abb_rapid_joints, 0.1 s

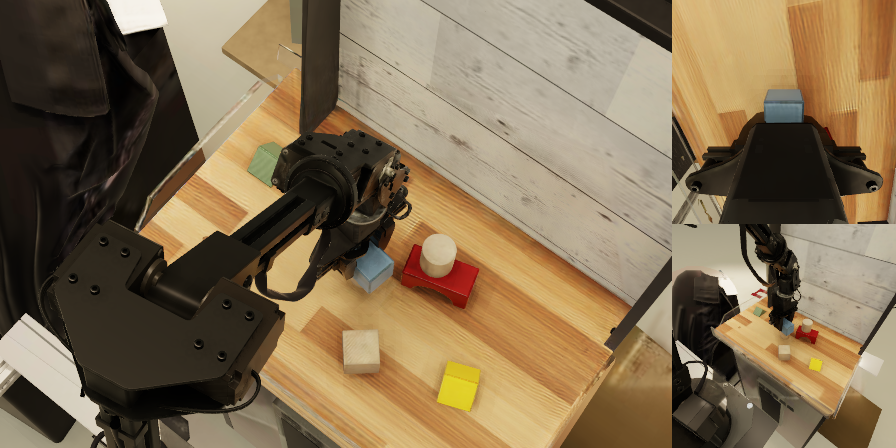R joints 10 12 28 3 51 -73, 287 45 48, -2 0 -100, 99 -17 -2, 28. Camera 11 -147 849, 32 25 -91, 62 -79 0
MoveAbsJ [10.1,12.1,27.9,2.7,50.7,-72.8], vmax, fine, tool0;
g_MoveTo 28.0;

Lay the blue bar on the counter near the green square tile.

MoveAbsJ [10.4,9.6,26.8,2.5,54.6,-72.5], vmax, fine, tool0;
g_MoveTo 0.0;
